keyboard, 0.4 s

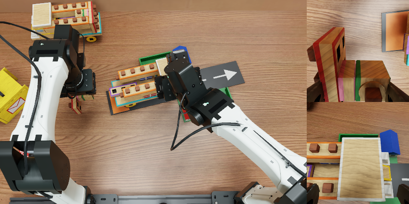R 61 703 335, -20 70 69, 96 2 27, 84. L -218 731 295, -2 100 2, 99 2 12, 63. Camera 899, 0 94 34, 100 0 0

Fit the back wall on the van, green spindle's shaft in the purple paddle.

R> x1 L> a1 f1 q1 x40
